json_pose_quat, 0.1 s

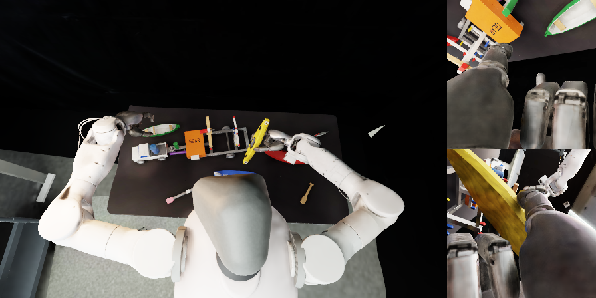R 432 -85 198, -36 87 -34, -88 -20 43, 42, tips -46 -73 195, -43 -127 199, -20 -80 98, 0 -81 92, 18 -88 81. L 489 390 220, 3 -34 -94, 99 12 -2, 53, tips -47 67 193, -46 134 199, -16 79 100, 3 80 94, 21 85 83. Camera 67 45 1156, 34 1 -94, 4 -100 0
{"right": {"position": [0.432, -0.085, 0.198], "rotation": [0.201, -0.554, 0.602, 0.539], "gripper": 0.042, "thumb": [-0.046, -0.073, 0.195], "index": [-0.043, -0.127, 0.199], "middle": [-0.020, -0.080, 0.098], "ring": [0.000, -0.081, 0.092], "little": [0.018, -0.088, 0.081]}, "left": {"position": [0.489, 0.390, 0.220], "rotation": [0.125, 0.651, 0.739, -0.122], "gripper": 0.053, "thumb": [-0.047, 0.067, 0.193], "index": [-0.046, 0.134, 0.199], "middle": [-0.016, 0.079, 0.100], "ring": [0.003, 0.080, 0.094], "little": [0.021, 0.085, 0.083]}}

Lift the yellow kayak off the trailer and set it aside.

{"right": {"position": [0.454, -0.100, 0.188], "rotation": [0.181, -0.632, 0.619, 0.430], "gripper": 0.029, "index": [-0.043, -0.126, 0.199]}, "left": {"position": [0.489, 0.390, 0.219], "gripper": 0.056, "thumb": [-0.047, 0.068, 0.193], "index": [-0.045, 0.134, 0.199]}}
